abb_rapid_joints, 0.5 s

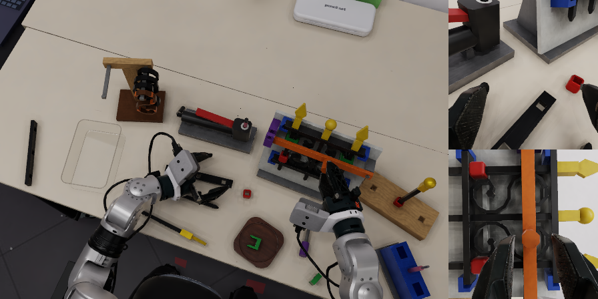R joints -27 -60 14 -27 -17 14 31, 363 -137 175, 84 46 -29, 34 -3 94, 33. L joints -17 23 -3 -11 -19 38 -37, 334 74 49, 64 -69 -34, -69 -71 14, 82. Camera 75 -34 922, 34 12 -93, 32 -95 0
T_ROB_R: MoveAbsJ [-26.7,-60.0,14.3,-27.0,-17.3,14.2,30.6], vmax, fine, tool0;
T_ROB_R: g_MoveTo 32.8;
T_ROB_L: MoveAbsJ [-16.9,23.4,-2.7,-11.2,-19.0,38.1,-36.5], vmax, fine, tool0;
T_ROB_L: g_MoveTo 81.8;

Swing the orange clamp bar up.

T_ROB_R: MoveAbsJ [-29.6,-58.1,16.9,-24.4,-18.3,14.6,30.8], vmax, fine, tool0;
T_ROB_R: g_MoveTo 16.1;
